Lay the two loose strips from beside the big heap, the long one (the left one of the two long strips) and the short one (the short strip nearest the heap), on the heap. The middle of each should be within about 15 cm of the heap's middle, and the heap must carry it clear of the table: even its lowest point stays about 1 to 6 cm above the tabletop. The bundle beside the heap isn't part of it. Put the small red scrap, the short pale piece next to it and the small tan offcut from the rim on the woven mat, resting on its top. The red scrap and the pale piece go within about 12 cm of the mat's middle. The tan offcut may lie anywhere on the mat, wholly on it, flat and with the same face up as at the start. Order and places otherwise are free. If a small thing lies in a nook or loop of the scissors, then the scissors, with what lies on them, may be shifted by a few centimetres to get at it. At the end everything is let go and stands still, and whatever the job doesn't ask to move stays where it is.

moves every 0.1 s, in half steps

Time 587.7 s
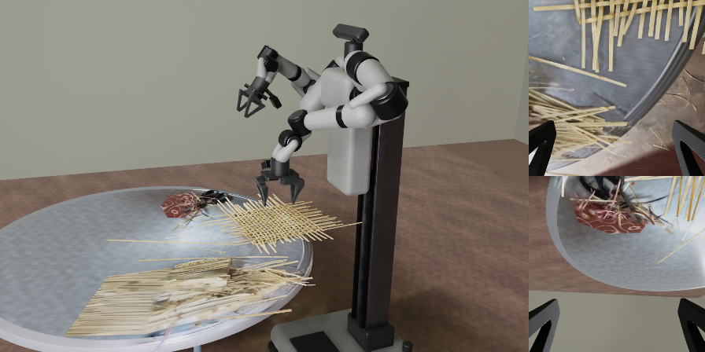C520 R484624768446583483533503406089e555615833 L516668661497600497594504534089e586582629

L481508494500486500460
L467518493503472501460
L459522495505466502460
L472528503506466499474
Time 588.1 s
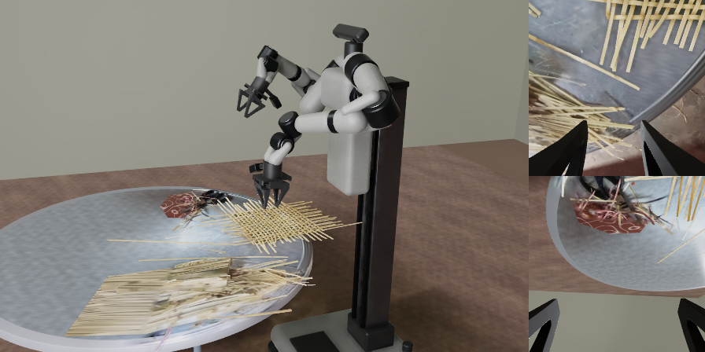C520 R484624768446583483533503406089e555615833 L509670657495600496585506552036e580587629

L474526502506466499491e459544504
L473522505506466499500e462544505
L471518502504466500500
L470516503504466500500
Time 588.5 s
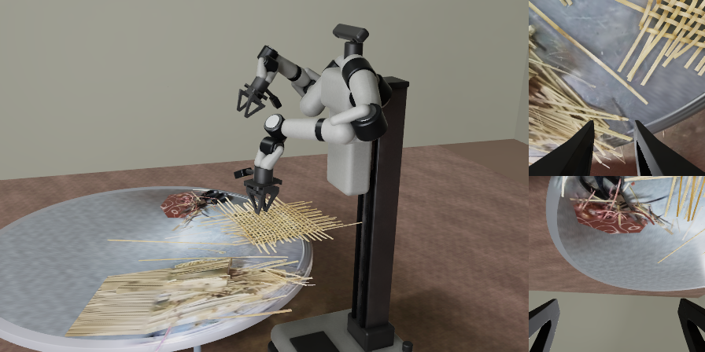C520 R484624768446583483533503406089e555615833 L502672655495600497569506572030e574597630

L481524508507466496500
L481526508506466499500
L479524507506466499500
L479524507506466499500
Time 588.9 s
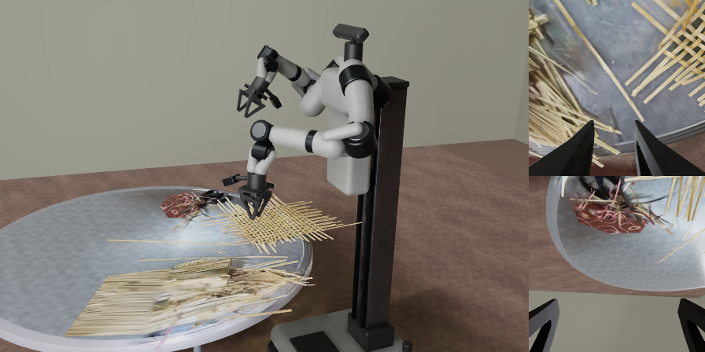C520 R484624768446583483533503406089e555615833 L498677654495600498549504587030e568608632

L474518502504466500500
L468512499504466503500
L471518502506466499500
L475524504506466499500e437338522
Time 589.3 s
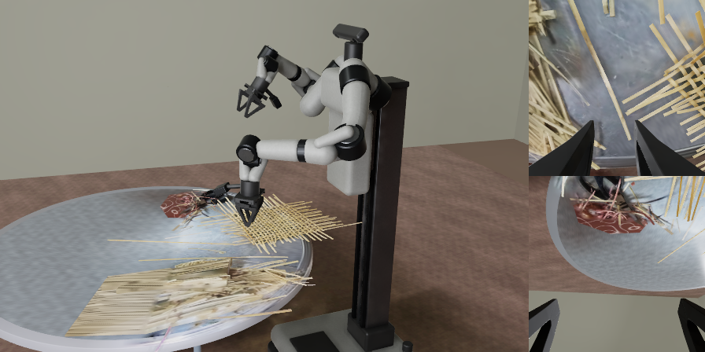C520 R484624768446583483533503406089e555615833 L495683655499600501527499596030e562608636

L460500485498464505500e434336533
L433470468493464513500e440384541
L440472482497476511500
L464496508503486505500
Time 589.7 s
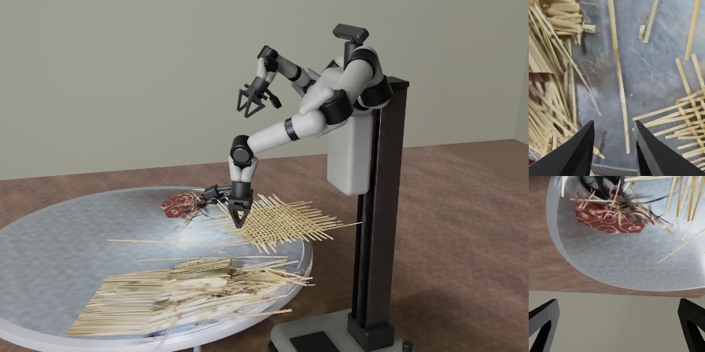C520 R484624768446583483533503406089e555615833 L486681650494600498507502600030e552587641

L486516512503490501500
L488510502501490502500
L480500501502492504500
L480500504502492504500
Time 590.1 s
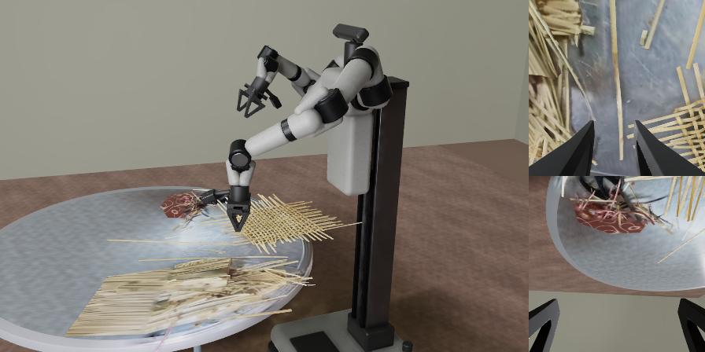C520 R484624768446583483533503406089e555615833 L485683650495600499500501600030e549587644

L483504507503492501500e478484523
L485504506501492502500e477480526
L483498507502494504500
L485494510
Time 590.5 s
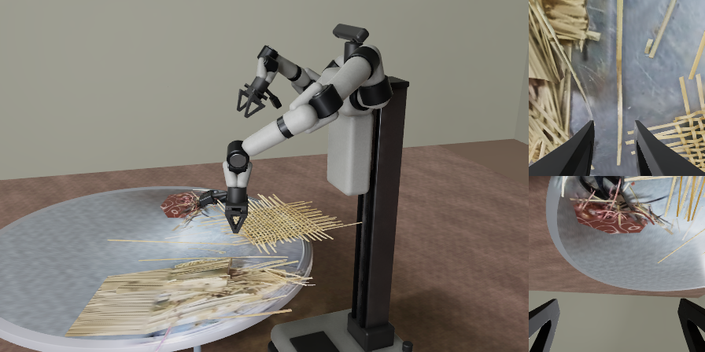C520 R484624768446583483533503406089e555615833 L483684649495600498495502600030e546585647

L493498508
L496500509
L496500509
L497500506
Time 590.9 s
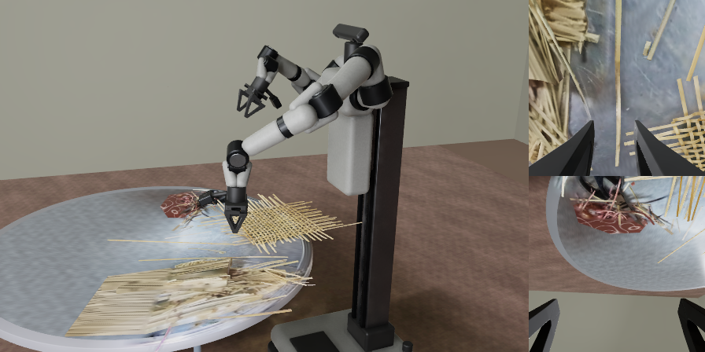C520 R484624768446583483533503406089e555615833 L483684649495600498495501600030e546585647

L498500505
L498500505
hold
hold
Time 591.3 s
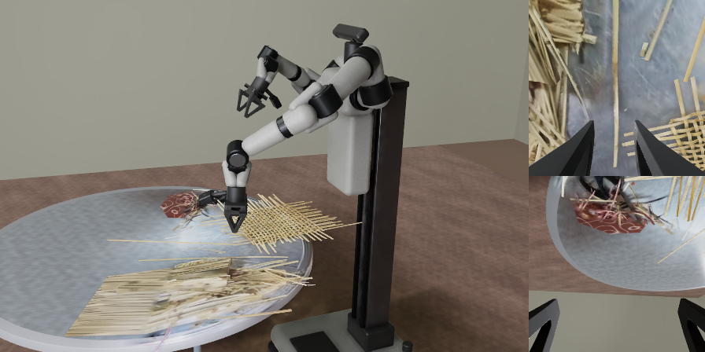C520 R484624768446583483533503406089e555615833 L483684650494600499495501600030e546586647

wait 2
L500530500
L500560500
L505574502
L514572504e478530523
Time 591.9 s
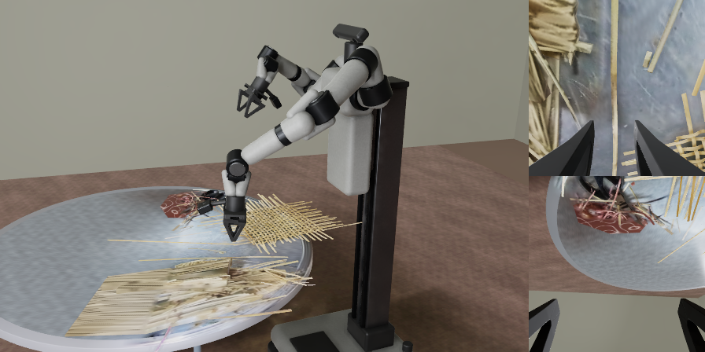C520 R484624768446583483533503406089e555615833 L482693650493600499495501600030e544590649

L507558501e477520526
L501534502
L491524505
L500530504
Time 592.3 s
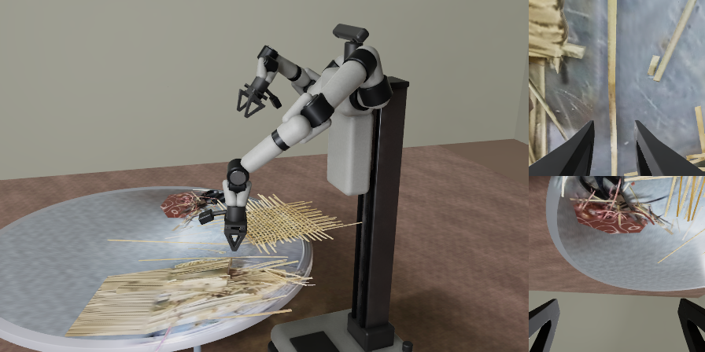C520 R484624768446583483533503406089e555615833 L482700650494600499495501600030e541593652

L506528499
L507524501e489506517
L502520499e487502518
L500514500
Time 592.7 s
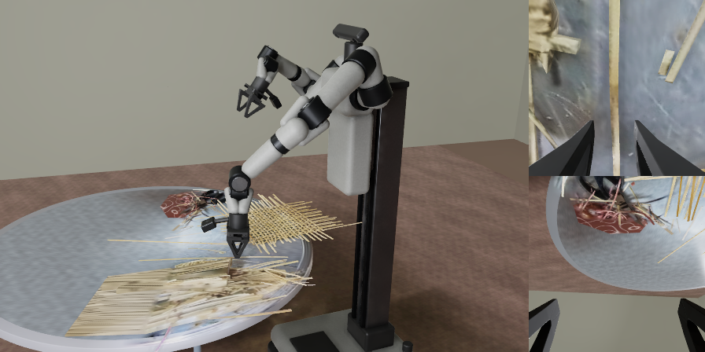C520 R484624768446583483533503406089e555615833 L484705650495600499495501600030e540595654

L493508504
L500512500
L502510499
L504512500
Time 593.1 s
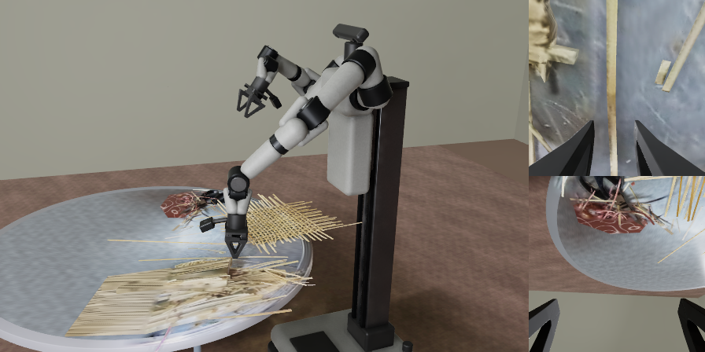C520 R484624768446583483533503406089e555615833 L483706650494600499495501600030e539596655

L502512499e491502514
L502514499e491502516
L504512503
L501508502
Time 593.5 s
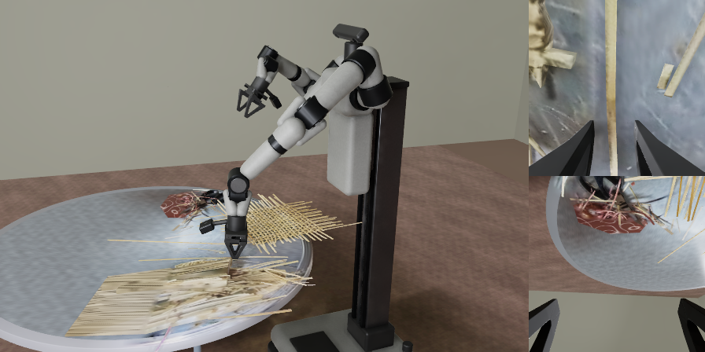C520 R484624768446583483533503406089e555615833 L482707650494600499495501600030e538596657

L503506501
L503506501
L504506500
L504506500
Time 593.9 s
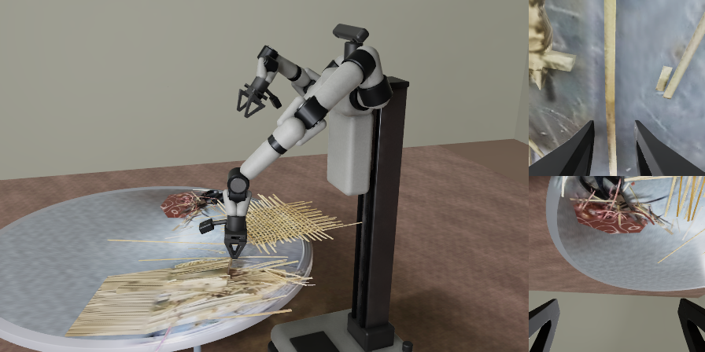C520 R484624768446583483533503406089e555615833 L482707650493600499495501600030e538596657

L504506500
L504506500
L504506500
L504506500
L504506500
L504506500
L504506500
L504506500
L504506500499500498495
L504506500499500498495
L506506499500500500492
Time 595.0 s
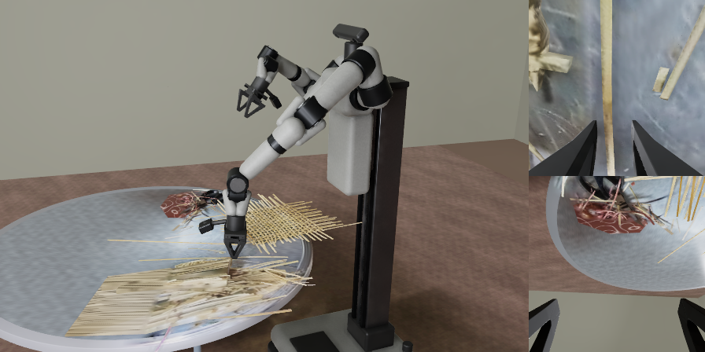C520 R484624768446583483533503406089e555615833 L482707651494600499495501600025e537596658

L505506497500500500492
L505506497500500500492
L506506494499500498492
L505506493497500499492
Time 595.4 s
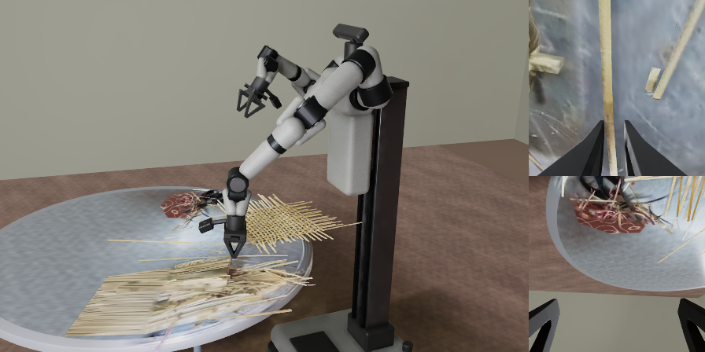C520 R484624768446583483533503406089e555615833 L482707652493600501496499600013e537596658

L506506490497500499494
L507506487497500499495
L506506486497500499495
L508506485497498499495
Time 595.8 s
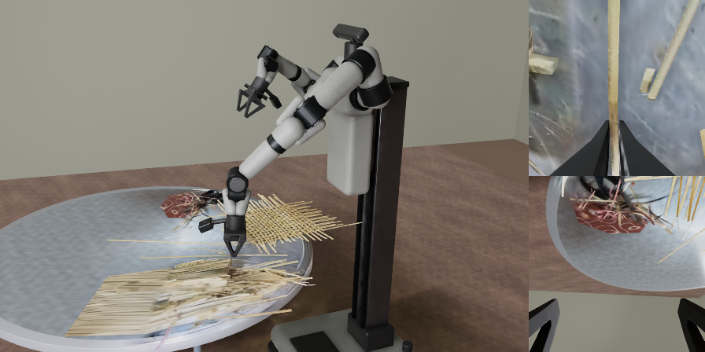C520 R484624768446583483533503406089e555615833 L481707653494600501496498600007e537596658

L508506485496500500495
L508506485496500500495
L496494484496500500506
L484482483
L473456483
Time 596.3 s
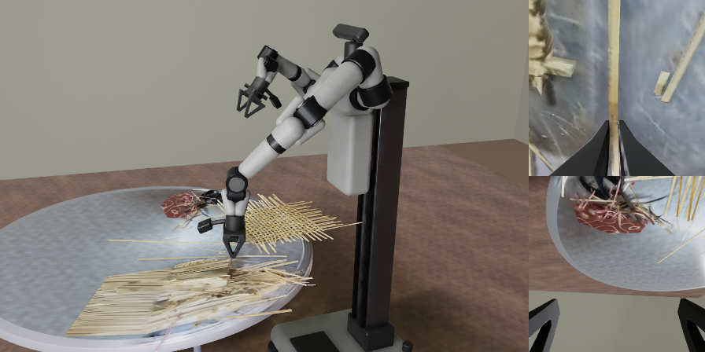C520 R484624768446583483533503406089e555615833 L481706650494600499495500600007e537595658

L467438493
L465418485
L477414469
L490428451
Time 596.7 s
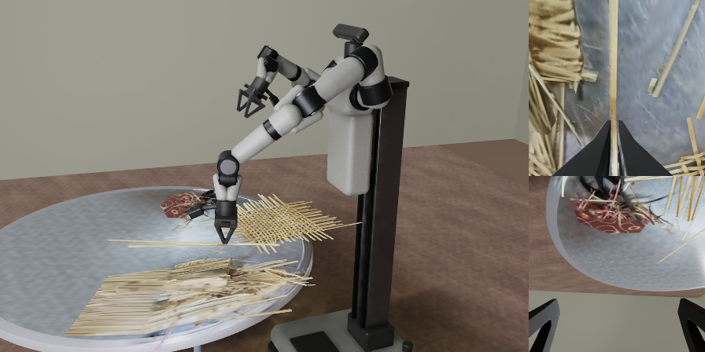C520 R484624768446583483533503406089e555615833 L475694648493600500496500600005e536589659

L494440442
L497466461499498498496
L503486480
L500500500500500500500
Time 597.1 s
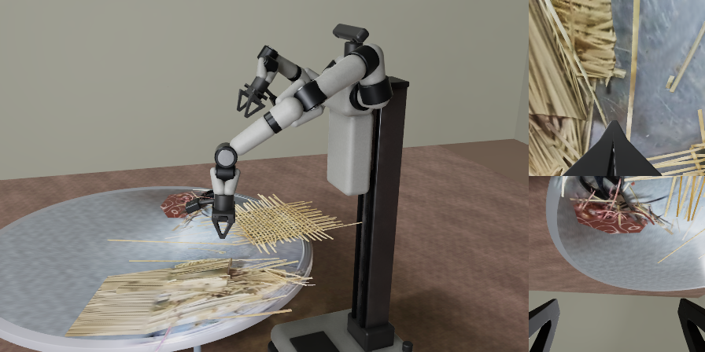C520 R484624768446583483533503406089e555615833 L474687641493600499494500600000e537585659

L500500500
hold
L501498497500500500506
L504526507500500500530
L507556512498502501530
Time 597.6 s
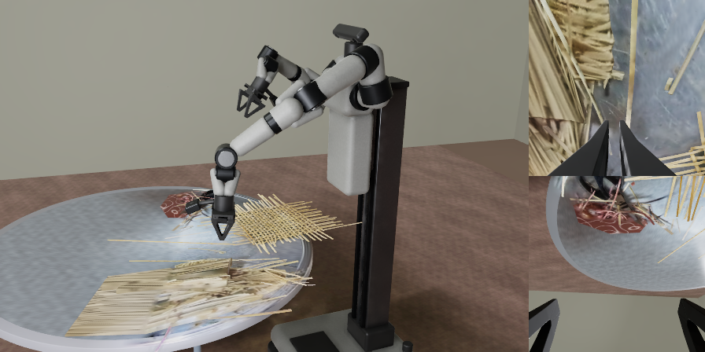C520 R484624768446583483533503406089e555615833 L474689642492600500494500600017e536586659

L509550513499502498522
L512546514499502498505
L508540507
L505530502
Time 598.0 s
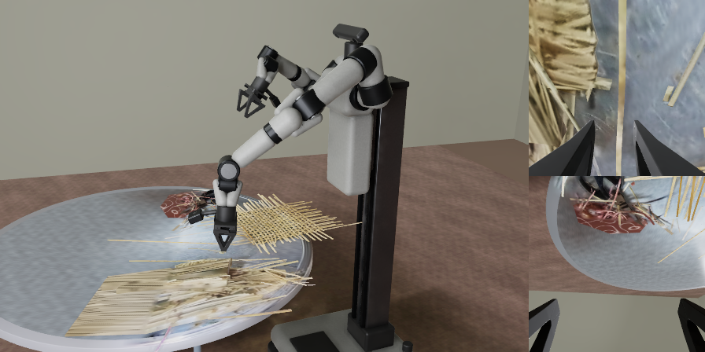C520 R484624768446583483533503406089e555615833 L475697645492600500495499600029e536591660

L512532510
L508526507496502500500
L507522505
L508522502
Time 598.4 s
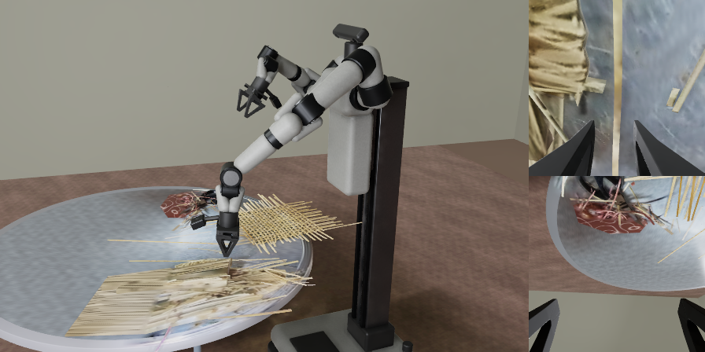C520 R484624768446583483533503406089e555615833 L476703646492600499495500600029e536595660

L504520503
L501516502
L500512496
L501512497
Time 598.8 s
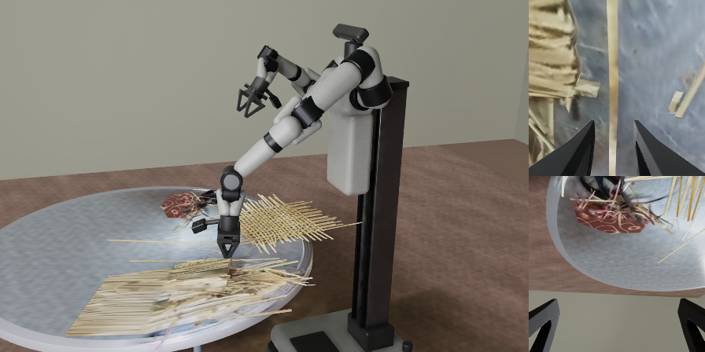C520 R484624768446583483533503406089e555615833 L477706647492600499496501600029e535597661

L499508498
L500506500
L500506500
L499508498
